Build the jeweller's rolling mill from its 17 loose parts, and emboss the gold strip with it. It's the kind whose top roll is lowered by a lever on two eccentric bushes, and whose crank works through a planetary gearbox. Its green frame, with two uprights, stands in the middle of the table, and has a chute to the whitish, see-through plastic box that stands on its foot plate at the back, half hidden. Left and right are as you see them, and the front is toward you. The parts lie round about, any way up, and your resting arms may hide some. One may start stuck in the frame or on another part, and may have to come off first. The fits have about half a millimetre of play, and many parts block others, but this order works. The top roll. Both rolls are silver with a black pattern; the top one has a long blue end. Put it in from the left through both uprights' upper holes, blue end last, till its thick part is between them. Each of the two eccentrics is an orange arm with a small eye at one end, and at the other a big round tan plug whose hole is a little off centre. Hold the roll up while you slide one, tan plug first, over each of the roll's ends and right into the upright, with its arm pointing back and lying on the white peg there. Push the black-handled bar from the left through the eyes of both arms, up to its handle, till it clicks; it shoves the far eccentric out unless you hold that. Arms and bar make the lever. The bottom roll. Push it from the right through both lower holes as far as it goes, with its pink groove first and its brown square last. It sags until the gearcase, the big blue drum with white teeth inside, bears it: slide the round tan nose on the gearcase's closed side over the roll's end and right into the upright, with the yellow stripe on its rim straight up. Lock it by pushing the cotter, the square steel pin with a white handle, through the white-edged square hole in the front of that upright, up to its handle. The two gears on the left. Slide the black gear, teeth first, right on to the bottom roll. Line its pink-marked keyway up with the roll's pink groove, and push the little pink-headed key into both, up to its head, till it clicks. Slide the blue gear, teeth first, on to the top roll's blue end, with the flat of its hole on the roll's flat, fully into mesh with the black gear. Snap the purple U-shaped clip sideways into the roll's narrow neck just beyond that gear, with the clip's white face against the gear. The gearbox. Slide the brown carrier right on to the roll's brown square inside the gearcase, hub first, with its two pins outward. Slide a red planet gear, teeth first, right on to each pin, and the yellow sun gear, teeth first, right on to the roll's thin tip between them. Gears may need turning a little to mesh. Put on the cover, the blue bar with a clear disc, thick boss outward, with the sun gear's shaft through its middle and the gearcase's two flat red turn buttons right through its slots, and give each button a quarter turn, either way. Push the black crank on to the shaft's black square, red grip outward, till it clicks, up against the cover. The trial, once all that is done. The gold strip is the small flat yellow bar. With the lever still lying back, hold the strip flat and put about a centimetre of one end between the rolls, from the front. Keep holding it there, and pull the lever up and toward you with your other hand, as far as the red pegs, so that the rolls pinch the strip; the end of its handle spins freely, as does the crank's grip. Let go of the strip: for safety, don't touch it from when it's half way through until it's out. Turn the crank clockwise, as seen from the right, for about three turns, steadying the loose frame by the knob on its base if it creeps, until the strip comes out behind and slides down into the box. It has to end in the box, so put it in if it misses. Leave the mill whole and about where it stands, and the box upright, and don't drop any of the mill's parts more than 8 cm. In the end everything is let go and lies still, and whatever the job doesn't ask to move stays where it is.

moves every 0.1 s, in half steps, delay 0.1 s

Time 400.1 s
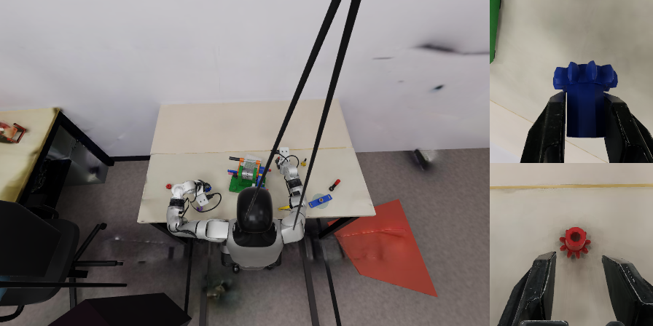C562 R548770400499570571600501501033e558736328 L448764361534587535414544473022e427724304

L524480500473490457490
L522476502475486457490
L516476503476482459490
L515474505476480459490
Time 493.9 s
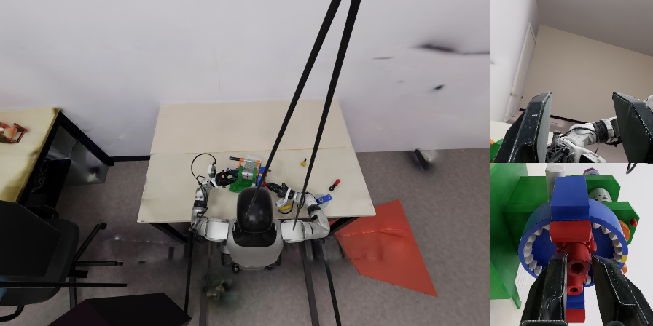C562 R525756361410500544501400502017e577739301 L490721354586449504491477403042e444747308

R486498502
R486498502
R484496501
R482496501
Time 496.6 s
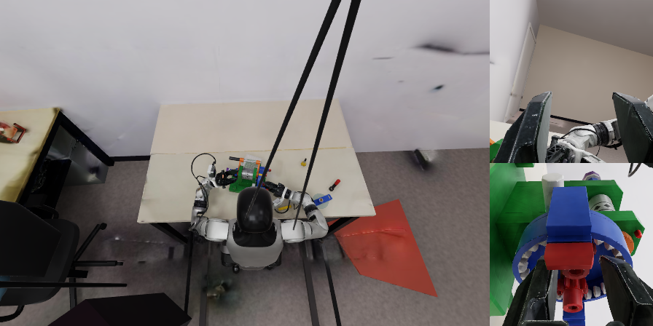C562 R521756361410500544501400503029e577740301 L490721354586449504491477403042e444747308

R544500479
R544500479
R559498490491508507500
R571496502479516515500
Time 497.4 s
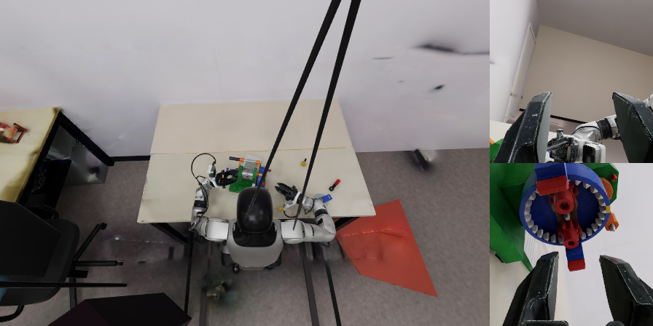C562 R540756360419496559518403518029e581735295 L490721354586449504491477403042e444747308

R548498526476532524500
R546500530476534522500
R542504527476534524500
R540502527478534525500
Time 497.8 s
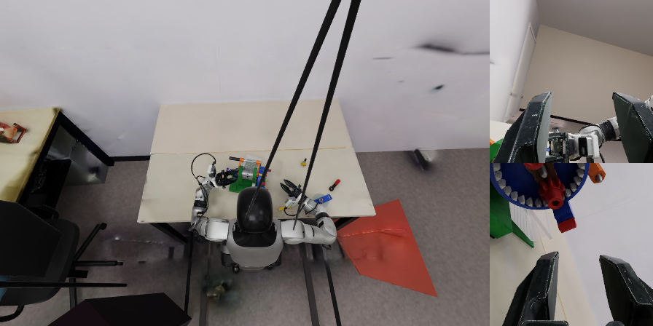C562 R547756364433495574536411527029e582735293 L490721354586449504491477403042e444747308

R538504529478532523500
R536506528476532524500
R536506526476532524500
R536508526476534524500
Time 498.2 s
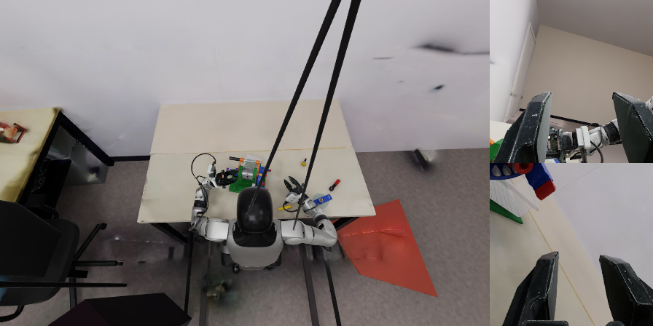C562 R553757369449497586554421529029e582735290 L490721354586449504491477403042e444747308

R534508526476532524500
R536506526476532524500
R538506527476532524500
R538506527476532522500
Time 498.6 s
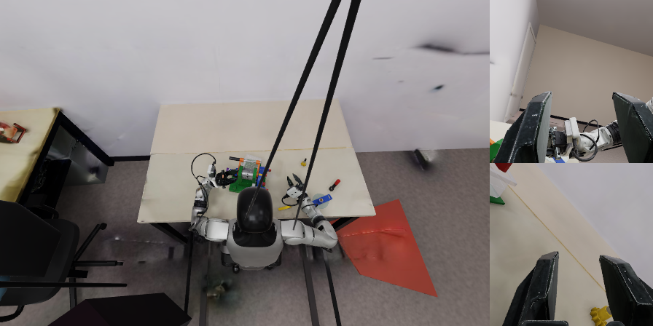C562 R559759373467504594571435528029e582735289 L490721354586449504491477403042e444747308

R540506525474532522500
R538504525474530522500
R538502527476530522500
R538502527478530523500
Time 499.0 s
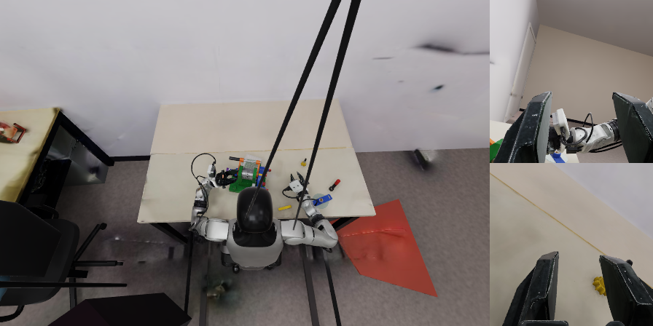C562 R564760376481515597582449524029e582734290 L490721354586449504491477403042e444747308

R540502527476530522500
R540502527476530522500
R540504527476530524500
R542504525476530522500
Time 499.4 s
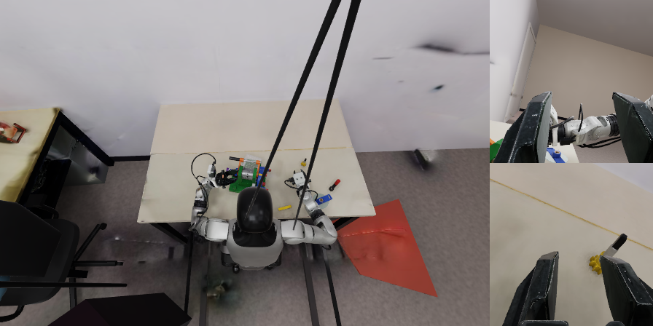C562 R570762381496530595593467514029e582734294 L490721354586449504491477403042e444747308

R540504525476530524500
R545506524476530522500
R543506524476532522500
R543508524476532522500
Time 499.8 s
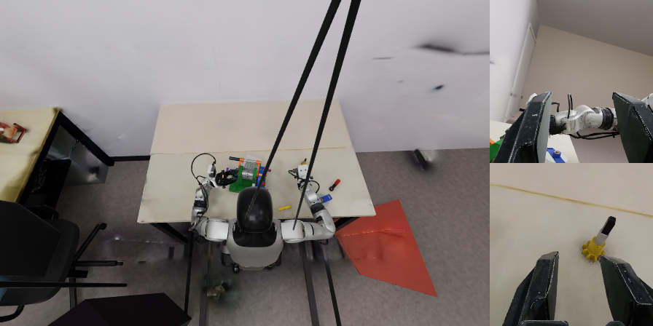C562 R573763384505543590598481504029e581734300 L490721354586449504491477403042e444747308

R540506525476534522500
R539506523476534520500
R530508513482524511500
R525508510484522509500
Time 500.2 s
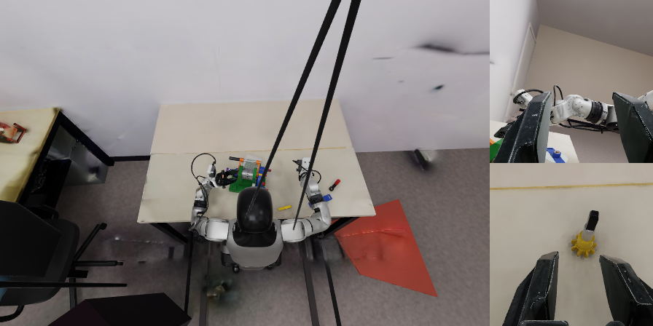C562 R577765388513558580599495487029e578733309 L490721354586449504491477403042e444747308

R522502514486524510500
R519498518488524510500
R519500509493516505500
R515500509493516503500
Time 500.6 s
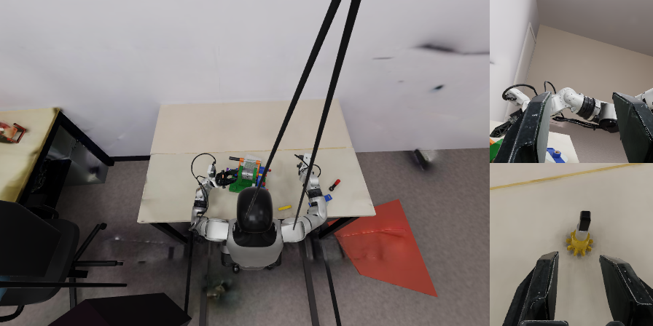C562 R578766390518565574597499477029e575733315 L490721354586449504491477403042e444747308

R510498514493520505500
R507498517491524507500
R512498512491522505500
R513496506494514501500
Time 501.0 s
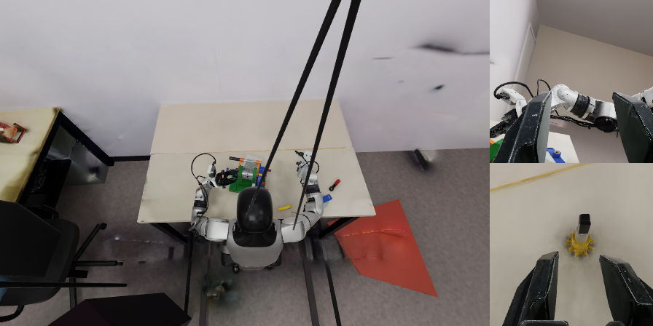C562 R578767392523570568594502466029e572732319 L490721354586449504491477403042e444747308

R511494504498506498500
R508492503
R505490505
R505490505
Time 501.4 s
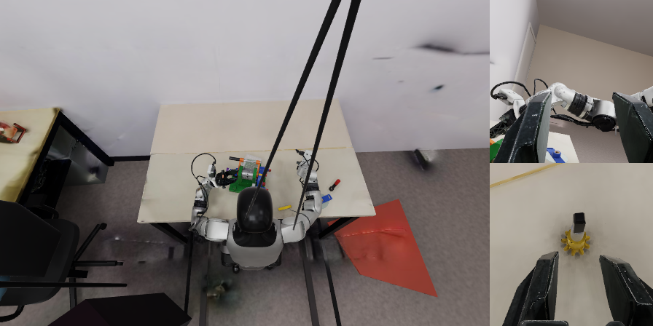C562 R579767392524572566593501464029e571732321 L490721354586449504491477403042e444747308

R505490505
R505490505
R505490505
R505490505
R505490505
R505490505
R504494503
R504494503
R504496503
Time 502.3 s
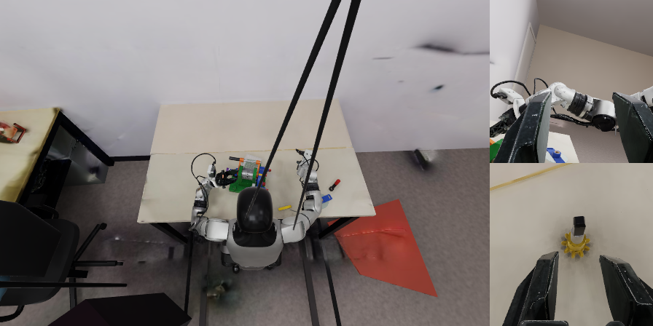C562 R579766393525571566593501464029e570732322 L490721354586449504491477403042e444747308

R504496503
R504496503
R504496503
R504496501
R504496501
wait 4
R505506509500514500500
R506512515500526500500
R513522518500528500500
R516524515500522500500
R516524513498518498500
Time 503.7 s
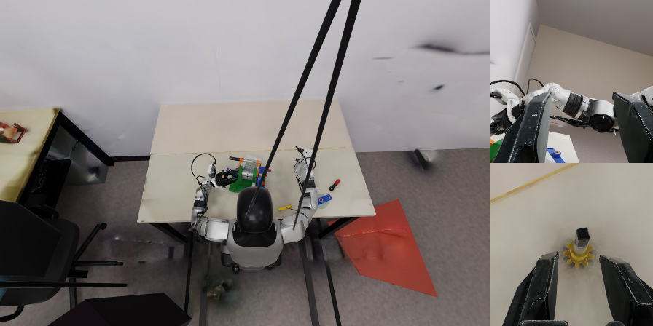C562 R579768396532570563588502453029e567732324 L490721354586449504491477403042e444747308

R507518507498510498500
R505516507
R503514507
R502516511
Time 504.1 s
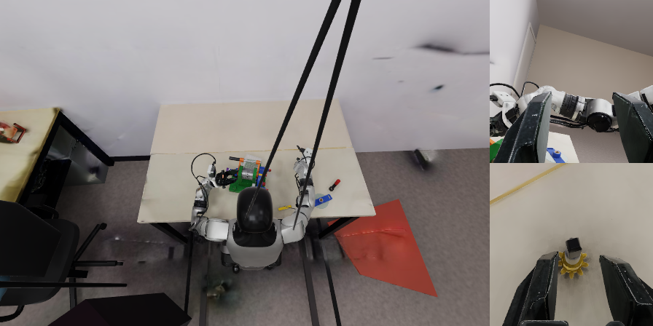C562 R581770397537570561585502447029e565731327 L490721354586449504491477403042e444747308

R502516511
R502516511
R501514506498498498471
R498508502498498498471
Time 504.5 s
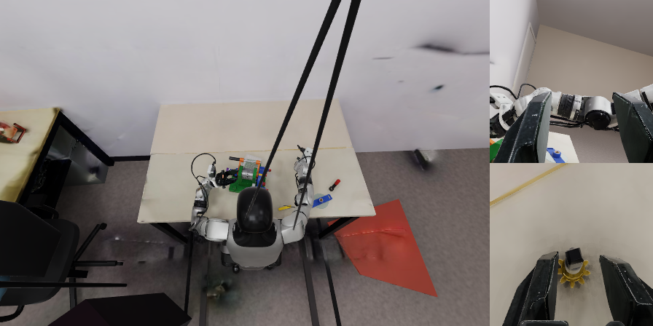C562 R582772399537570561585502447023e563730329 L490721354586449504491477403042e444747308

R496504501498498498485
R494504501498498498490
R494504501498498498490
R494504501498498498490
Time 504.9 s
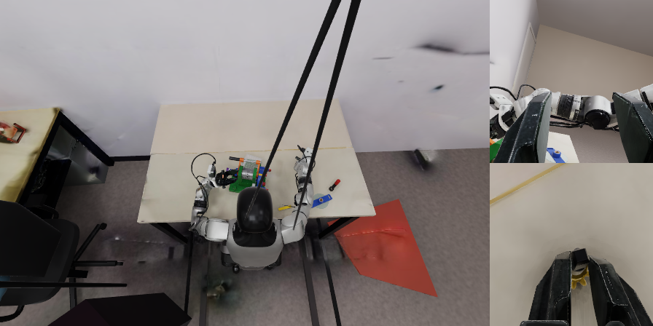C562 R583773399537570561584502446011e563730329 L490721354586449504491477403042e444747308

R494504501
R494504501
R494504501
R494504501
R494504501
R496502499
R496502499
R496502499
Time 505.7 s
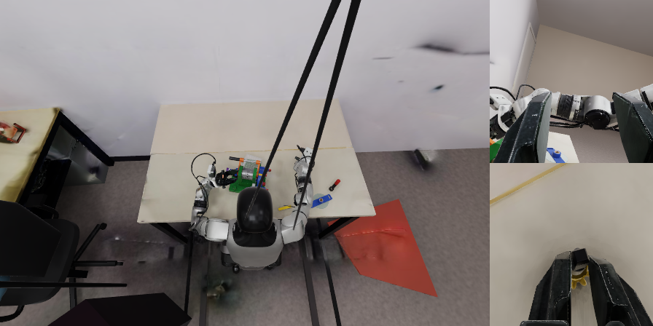C562 R582773399538570561585501447011e563730329 L490721354586449504491477403042e444747308

hold
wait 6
R500488500
R502476500
R502464500
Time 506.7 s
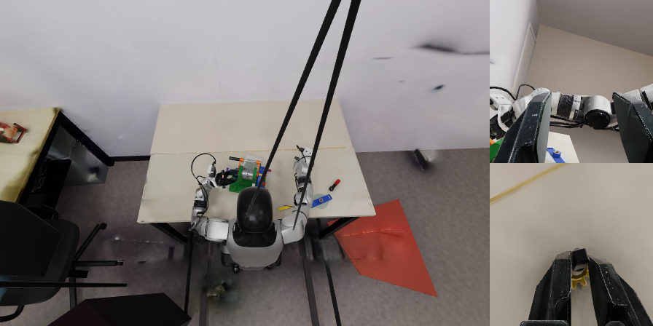C562 R581773399537571560585500448011e563730329 L490721354586449504491477403042e444747308

R508454501
R523460486512498514490
R538472468520492528490
R542478456524488537490
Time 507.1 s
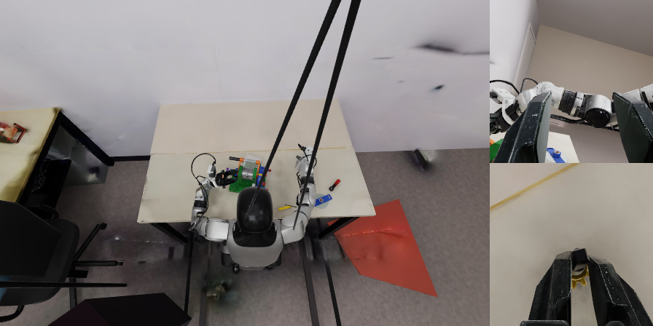C562 R586769395532571562586506449011e568730325 L490721354586449504491477403042e444747308

R529476462525486541490
R516474464525484545490
R514474464525484545490
R504476464521482542490
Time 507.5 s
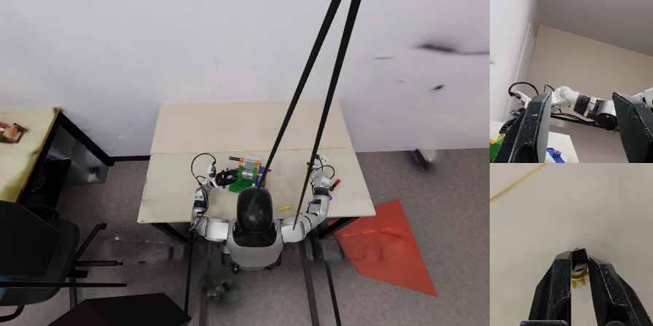C562 R590768387508569572585532459011e577731314 L490721354586449504491477403042e444747308

R492482466519480542490
R477484470515480541490
R469488470513480541490
R461488469513480541490
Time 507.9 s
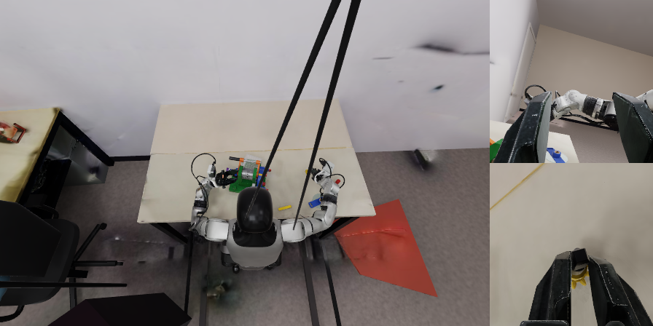C562 R584767381482563576579556473011e581731307 L490721354586449504491477403042e444747308

R461484467513480541490
R461476465515484541490
R463470465517486541490
R466462464519490542490
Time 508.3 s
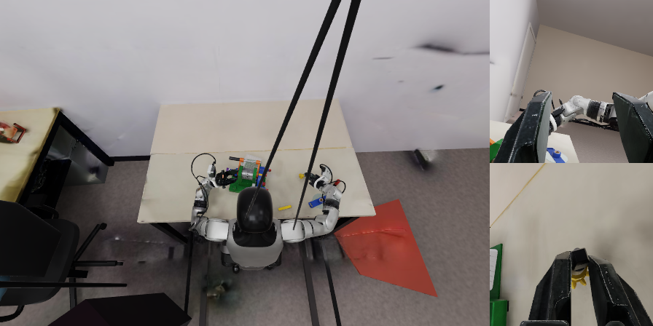C562 R577767375461553575567572484011e581732303 L490721354586449504491477403042e444747308

R466454464521492544490
R457454466523498544490
R446454471525500545490
R437458479525502541490
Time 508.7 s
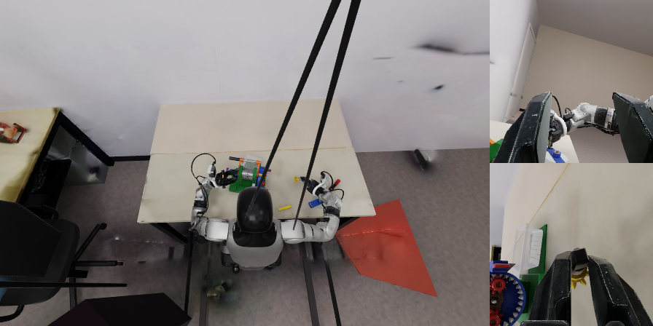C562 R566762367444530577543590496011e579737295 L490721354586449504491477403042e444747308

R436464485522504536490e451562465
R449470489520506528490e449556477
R447480489516504523490
R447490489513506518490
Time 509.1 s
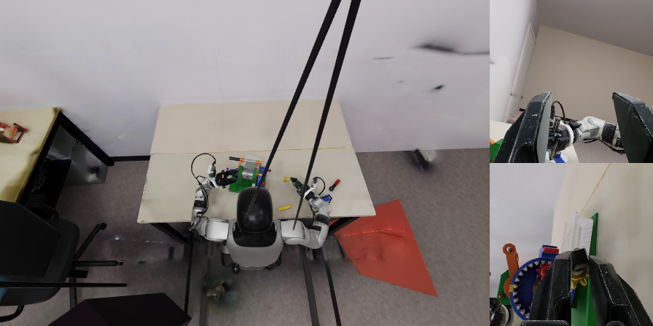C562 R553758365441509580524597507011e571747290 L490721354586449504491477403042e444747308

R439492490513506520490
R459494493510504514490
R465498494507504509490e455524492
R466502494506504511490e454522494
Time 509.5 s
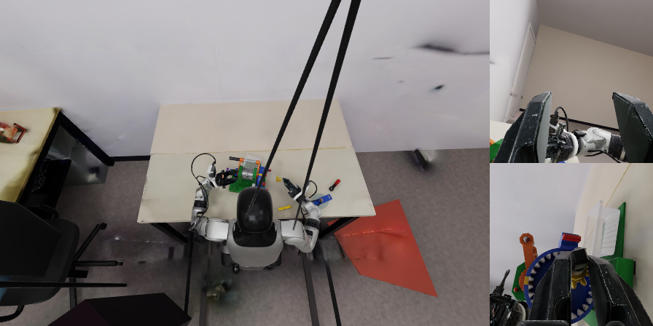C562 R543756365442497581514598513011e563752287 L490721354586449504491477403042e444747308

R465502492504504511490
R479500494505502505490
R479502494503502507490
R481506495503502507490
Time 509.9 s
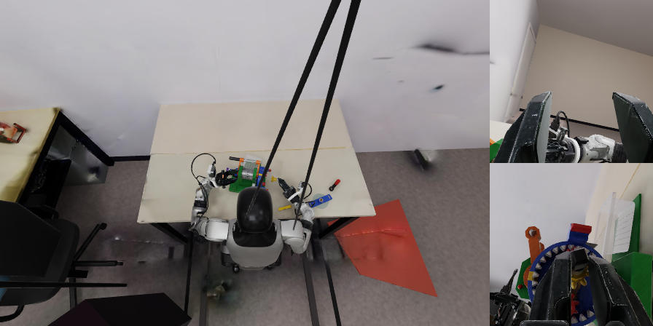C562 R537756364443492582509598516011e557755286 L490721354586449504491477403042e444747308

R485504493501502506490
R487504494501502504490
R485502493501500506490
R483504493501500506490
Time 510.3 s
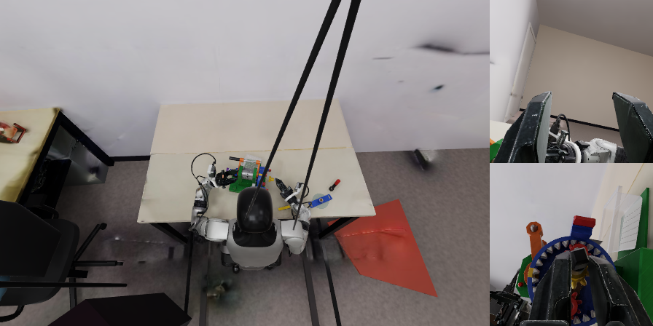C562 R534756364444489582506598518011e554756286 L490721354586449504491477403042e444747308

R489504494
R495504495
R499504494
R501502494
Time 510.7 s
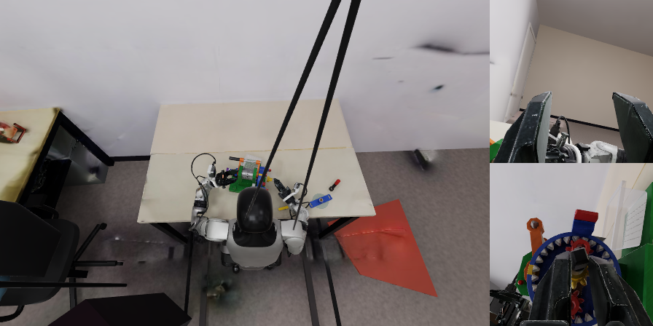C562 R532756364443488582504598518011e553756286 L490721354586449504491477403042e444747308

R501502494
R501502494
R501502494
R501502494
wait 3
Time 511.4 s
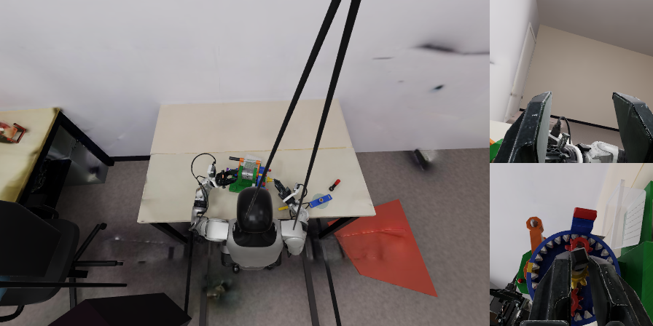C562 R532756364444488582504598518011e553756285 L490721354586449504491477403042e444747308

hold
R498502500
R496502499498502500490
R492502501
R487502502
